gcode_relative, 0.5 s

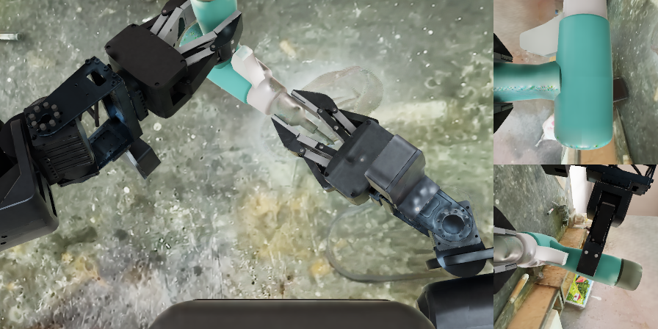R 353 -13 173, 63 76 -18, 78 -62 11, 28. L 442 70 243, 73 -65 -21, 63 76 -17, 42. Camera 151 -1 857, 21 6 -98, 2 -100 -6

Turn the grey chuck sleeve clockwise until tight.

T1 G91 G1 X0.1 Y0.3 Z-0.5 A40.6 B42.3 C5.7 S22.7
T2 G91 G1 X0.0 Y0.0 Z0.0 A0.0 B0.0 C0.0 S0.0
